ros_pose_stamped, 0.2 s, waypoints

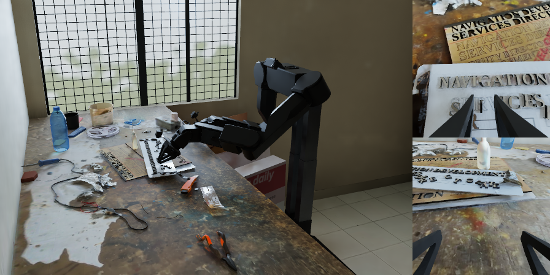R 441 -244 43, 93 -1 -37, -1 -100 1, 99. L 640 9 47, 69 -12 -72, -15 -99 2, 25. Camera 1046 1679 777, -33 -88 -34, -94 35 0
right_pose: {position: {x: 0.4414, y: -0.2442, z: 0.0430}, orientation: {x: 0.829, y: 0.000, z: 0.560, w: 0.005}}
right_gripper: {position: 0.0993}
left_pose: {position: {x: 0.6404, y: 0.0091, z: 0.0466}, orientation: {x: 0.924, y: -0.067, z: 0.374, w: 0.037}}
left_gripper: {position: 0.0249}

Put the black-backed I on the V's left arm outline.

left_pose: {position: {x: 0.6415, y: 0.0121, z: 0.0459}, orientation: {x: 0.925, y: -0.064, z: 0.373, w: 0.035}}
left_gripper: {position: 0.0252}
